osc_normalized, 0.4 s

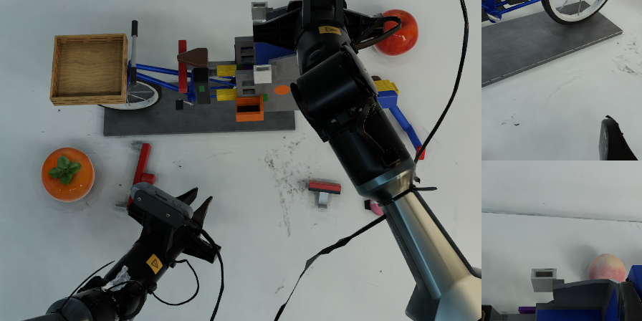R 522 -85 319, 81 1 -59, 5 -100 5, 14. L 341 60 78, 76 -45 -47, -48 -87 6, 19. Camera 96 -8 934, 34 1 -94, 2 -100 0

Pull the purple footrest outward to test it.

[0.013, 0.004, -0.025, -0.010, -0.014, -0.010, 1.00, 0.000, 0.000, 0.000, 0.000, 0.000, 0.000, 0.60]
